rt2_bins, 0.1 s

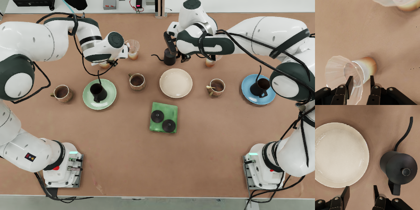R 526 -106 142, -2 2 -100, 94 34 -1, 46. L 540 334 100, 31 39 -87, -55 -67 -50, 34. Camera -92 12 1041, 35 1 -94, 1 -100 -1

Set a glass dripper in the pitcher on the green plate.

0 139 126 128 127 126 123 124 128 128 128 128 128 128 156
